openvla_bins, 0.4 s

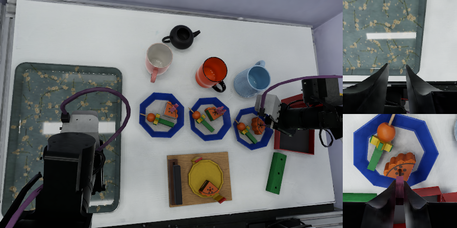R 314 32 695, -46 5 89, 30 -93 21, 10. L -183 114 473, -20 -28 94, 98 0 21, 24. Camera 708, 21 -15 -97

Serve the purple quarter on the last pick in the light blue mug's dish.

128 128 128 128 128 128 0 128 128 128 128 128 128 74
